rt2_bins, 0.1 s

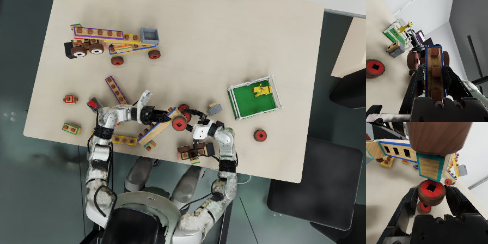R 345 -39 120, 20 95 -22, 89 -8 45, 51. L 328 15 165, 16 -98 10, -47 1 88, 31. Camera 268 -50 935, 7 1 -100, 25 -97 0

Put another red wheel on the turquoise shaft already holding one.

0 128 128 128 128 128 127 221 128 128 128 128 128 128 255
